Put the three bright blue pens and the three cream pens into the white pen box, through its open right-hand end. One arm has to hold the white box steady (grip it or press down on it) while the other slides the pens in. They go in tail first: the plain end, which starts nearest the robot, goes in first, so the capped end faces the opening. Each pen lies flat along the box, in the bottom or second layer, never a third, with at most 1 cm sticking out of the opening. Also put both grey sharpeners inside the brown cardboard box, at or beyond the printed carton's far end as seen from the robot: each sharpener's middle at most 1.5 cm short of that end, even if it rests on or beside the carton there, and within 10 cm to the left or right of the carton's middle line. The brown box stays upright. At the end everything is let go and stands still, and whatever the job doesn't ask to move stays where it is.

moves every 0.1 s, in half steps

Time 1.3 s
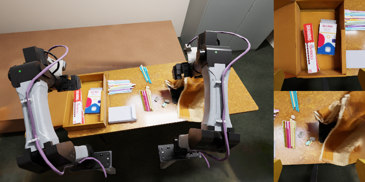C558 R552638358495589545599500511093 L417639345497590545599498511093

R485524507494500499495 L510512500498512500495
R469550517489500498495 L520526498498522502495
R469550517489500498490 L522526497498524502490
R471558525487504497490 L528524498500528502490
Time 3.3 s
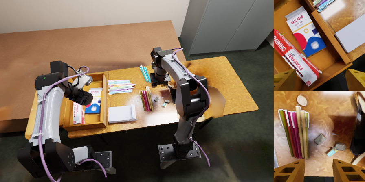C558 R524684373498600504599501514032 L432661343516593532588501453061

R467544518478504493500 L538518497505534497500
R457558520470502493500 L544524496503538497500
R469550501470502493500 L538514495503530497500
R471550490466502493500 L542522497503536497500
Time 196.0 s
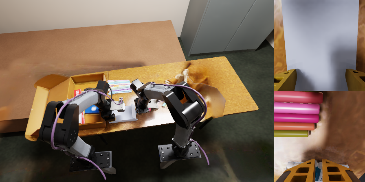C558 R498712345480598495521500402005 L462707340531595502510499400060

R470516496496504509500 L495506497
R470516496496504509500 L495506497
R472516496495502507500 L495506497
R476516495495502507500 L495506497
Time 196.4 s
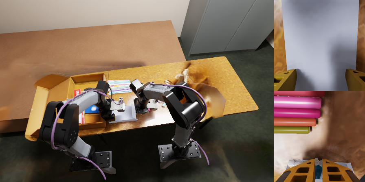C558 R497712345479598496520501402005 L462707340531595502510499400060

R478516495493502506500 L495506497
R481516496493502506500 L495506497
R481518496493502506500 L495506497
R481512498495500505500 L495506497
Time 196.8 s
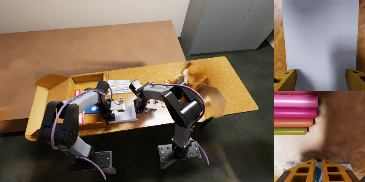C558 R496713345479598495519499402005 L462707340531595502510499400060

R484508500 L495506497
R485508499 L495506497
R485508497 L495506497
R485508497 L495506497
R485508497 L495506497
R485508497 L495506497
R485508497 L495506497
R485508497 L495506497
R485508497 L495506497
R485508497 L495506497
R485508497 L495506497
R500500500498500509500 L495506497
R513492503496502511500 L495506497
R517486504496502519495 L495506497
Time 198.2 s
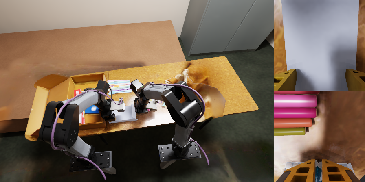C558 R497713345477597494517498402002 L462707340531595502510499400060

R521482503496502526495 L495506497
R520474508498502535500 L495504497
R515464511500502543500 L495506497
R511462512501502549500 L495506497
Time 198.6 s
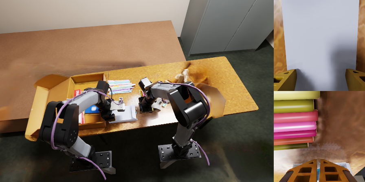C558 R501711346462592491512496401000 L462707340531595502510499400060

R509462510501500551500 L495506497
R506462509501500551500 L495506497
R505460511502500553500 L495506497
R502460510503498549500 L495506497
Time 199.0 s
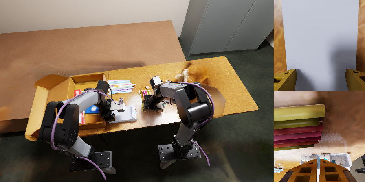C558 R504709349443582491508495400000 L462707340531595502510499400060

R502460508504498546500 L495504497
R496470501506496534500 L495506497
R495478495505494521500 L495506497
R494484493505494513500 L495506497
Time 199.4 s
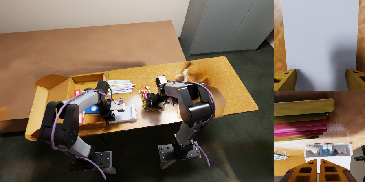C558 R504706350432573492508496400000 L462707340531595502510499400060

R497488497504496509500 L495506497
R499490496504498507500 L495506497
R499490496503498505500 L495506497
R502492498 L495506497
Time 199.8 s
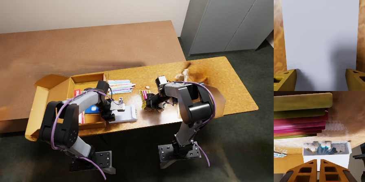C558 R503705349431571491509496401000 L462707340531595502510499400060

R502492500 L495506497
R502492502 L495506497
R502496500 L495506497
L495506497
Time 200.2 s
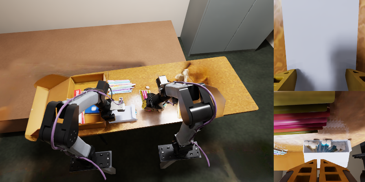C558 R504704349430571492510498400000 L462707340531595502510499400060

L495506497
L495506497
L495506497
L495506497
R497508503502500489500 L495506497
R493514504501498479500 L495506495
R488524509504498464500 L495506497
R485530514505498452500 L495506497
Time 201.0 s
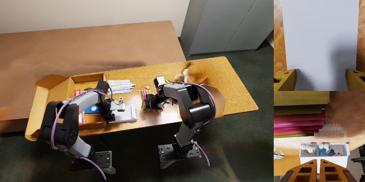C558 R502706348435576491512498401000 L462707340531595502510499400060

R485534524508502445500 L495506497
R492540527507504441500 L495506497
R501546520503508442500 L495506497
R508546517499508443500 L495506497
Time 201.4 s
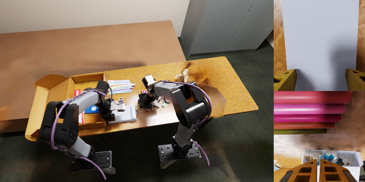C558 R497709350453588493515501401000 L462707340531595502510499400060

R507538511498510457500 L495504497
R500530510499508467500 L495506497
R495524505499508478500 L495506497
R487520505498506482500 L495506497
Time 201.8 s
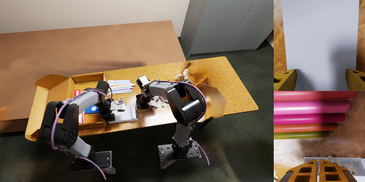C558 R496711350462592494514499401000 L462707340531595502510499400060

R482516504499506486500 L495504497
R479514507499506488500 L495506497
R488514509499506488500 L495506497
R492514510499504488500 L495506497
